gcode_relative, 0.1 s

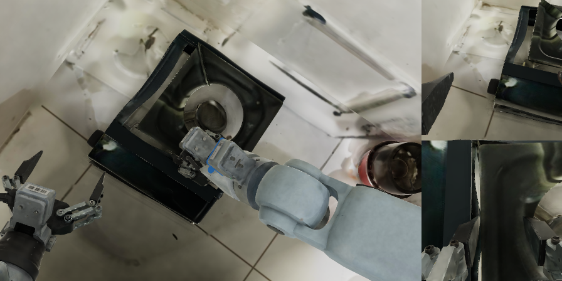R 355 36 101, 22 52 -83, 91 -41 -2, 45. L 291 201 219, 79 -14 -59, -15 -99 2, 101. Camera 289 53 869, 11 -9 -99, 17 -98 11

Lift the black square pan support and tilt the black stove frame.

T1 G91 G1 X-5.6 Y-10.6 Z7.3 A0.2 B-0.2 C0.0 S0.0
